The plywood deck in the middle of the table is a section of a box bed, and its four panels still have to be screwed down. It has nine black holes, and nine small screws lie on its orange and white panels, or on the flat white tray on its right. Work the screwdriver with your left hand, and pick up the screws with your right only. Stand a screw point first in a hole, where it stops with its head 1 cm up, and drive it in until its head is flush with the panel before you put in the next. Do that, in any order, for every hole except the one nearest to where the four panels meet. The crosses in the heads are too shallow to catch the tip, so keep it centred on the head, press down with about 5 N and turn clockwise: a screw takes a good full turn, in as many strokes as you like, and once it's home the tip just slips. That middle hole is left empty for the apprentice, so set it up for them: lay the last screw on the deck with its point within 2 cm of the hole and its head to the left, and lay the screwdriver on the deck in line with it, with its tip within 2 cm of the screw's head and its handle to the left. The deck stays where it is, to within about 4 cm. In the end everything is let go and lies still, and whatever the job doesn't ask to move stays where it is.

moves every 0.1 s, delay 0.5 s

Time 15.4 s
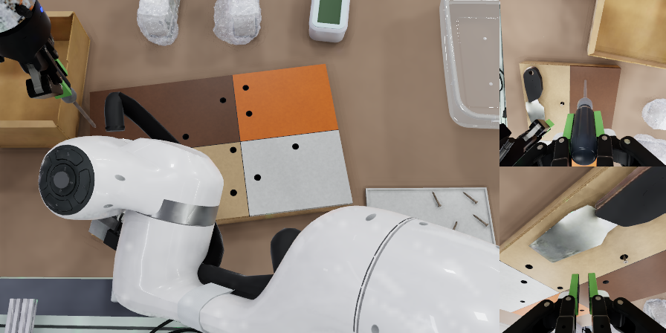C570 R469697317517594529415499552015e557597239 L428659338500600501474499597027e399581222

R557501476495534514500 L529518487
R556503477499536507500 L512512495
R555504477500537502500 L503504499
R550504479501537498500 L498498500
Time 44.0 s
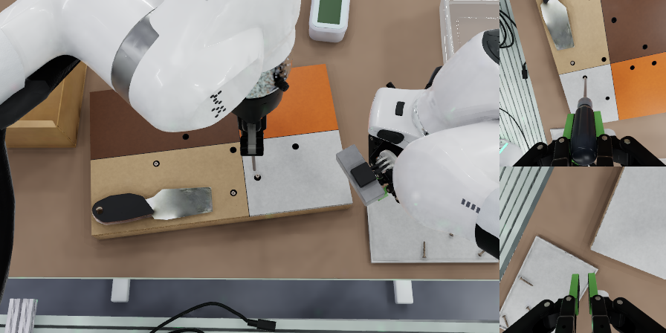C570 R547695307478597489455500589014e601579213 L497663318500600500501500600027e412585234

R544510492499534490500
R537514493496533488500
R532517495494532486500
R520517497493526487500
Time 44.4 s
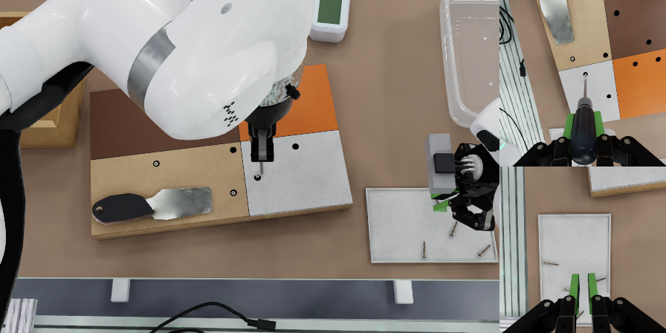C570 R570696302471596501505501600014e609580197 L499665318500600500501500600027e413586235

R511516500493520489500
R503508501496510494500
R502502501499502498500
R502498500
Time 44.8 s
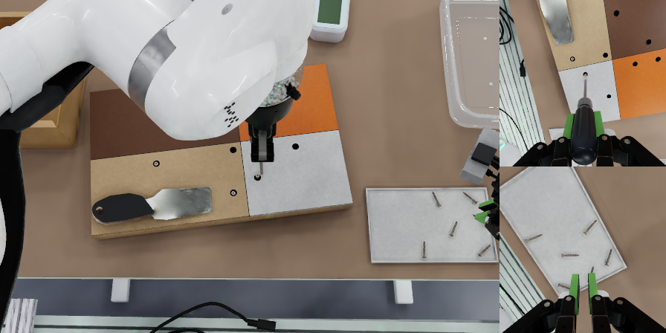C570 R588701298487599507554501584014e604581189 L499665318500600500501500600027e413586235

R502499499
hold
hold
hold
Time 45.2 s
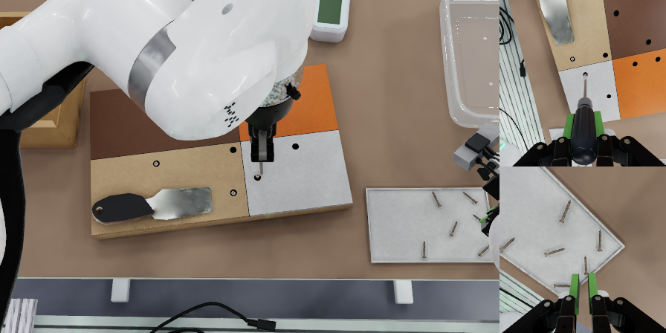C570 R591707298500600501572500570014e598579196 L499665318500600500501500600027e413586235

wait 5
R496508505500500500495 L497502500
R491515510500499500495 L493504500
R491519512 L494506500
R493517510 L498506500
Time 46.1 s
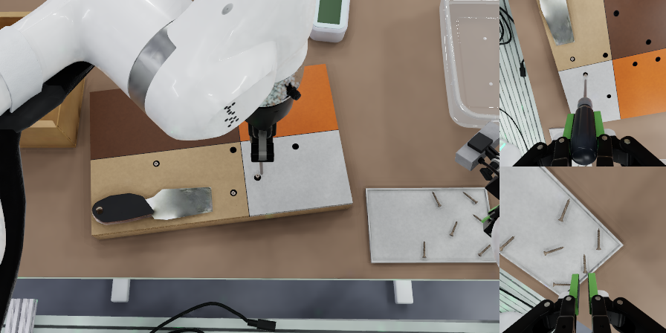C570 R592706298499600501572500570014e598579196 L499665318500600500501500600027e413585235

R497511504 L502506500
R498509502 L501505500
R499505501 L501505500500520499490
R499502501 L501505500500541499490
R499502501500500500490 L500505500500546500490
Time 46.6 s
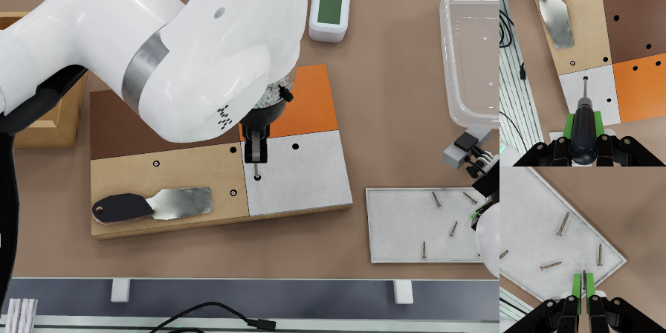C570 R590712301499600501571500571009e597579203 L497666318499600500501500600027e412585234

R499502501500500500490 L499505500500545500490
R499502501500500500492 L499505500499546500490
R499502501 L498505500499546499490
R499502501 L498505500499546499490
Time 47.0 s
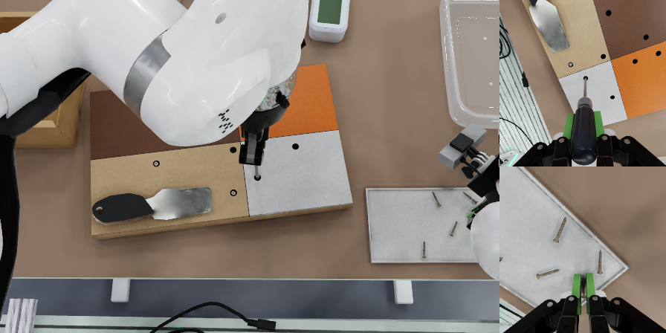C570 R589714302499600501571500570009e597578206 L497667318500600501523500597027e412585234

L498505500499546499490
R494496499500495500497 L499505500500545500490
R490490498500491500497 L499505500499545500490
R482487496500480499497 L499505501499546500490
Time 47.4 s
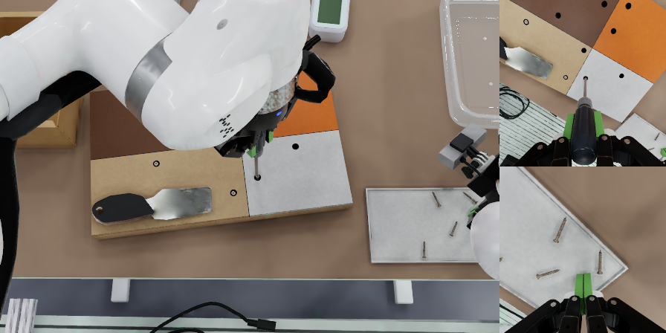C570 R589714302499600501571500570003e597578206 L497667317500600500581500559027e412585234

R478488496500470499497 L498505501499546499490
R473495495499467500497 L498505501499546499490
R473497495499467500497 L499505501499546499490
R475499496500467500497 L499505501500545500490
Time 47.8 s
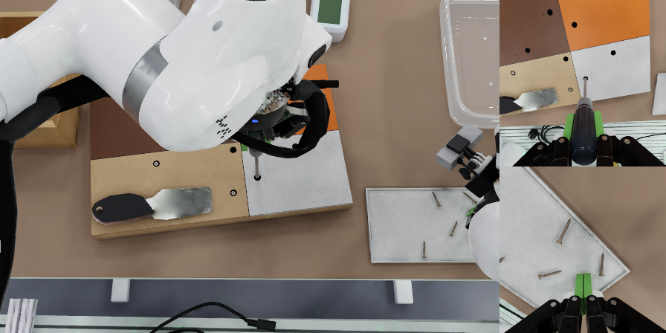C570 R588714302499600501567500574003e597578206 L496667317500600500600500492027e412585234

R476502496500467500497 L499505501499545500490
R485506498500477500497 L499505501499546500490
R491507500500487500497 L499505501499546500490
R497506501500494500497 L500505501499546500490
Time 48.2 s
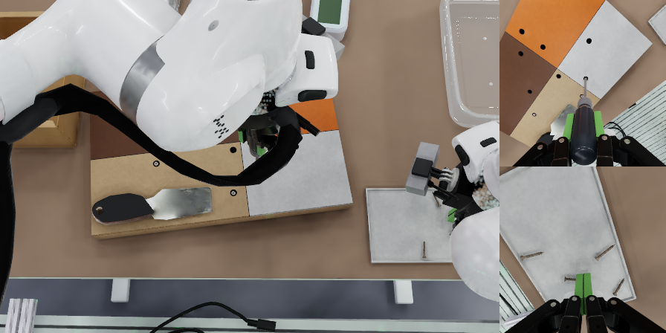C570 R577710300500600501529499596003e598578203 L496668318500600500570500429027e411585234

R499505501 L500505501499546500490
R501504502 L500505501499546500490
R500503501 L500505501499545500490
L500505501499545500490
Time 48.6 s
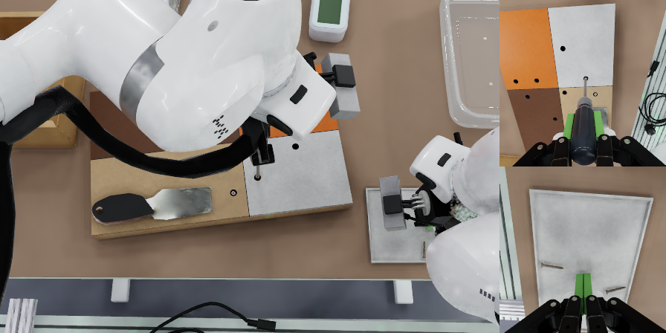C570 R568712298500600500490500599003e599578205 L495668318499600500507500400027e411585234

L500505501499546500490
R500499501500500500514 L501505501499546500490
R500499501500500500511 L501505501499546500490
R500492500500500500511 L500498501499526500490
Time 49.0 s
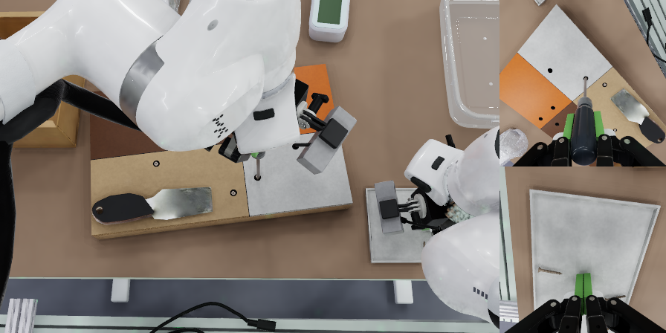C570 R568714298499600500486500599003e598578207 L496668319499600500440500420027e411585234

R501487500 L500492501499505500490
R508482501498500512500 L500493500499479500490
R516482502496500524500 L501497498500459500490
R521487503494500534500 L500502498500453500490
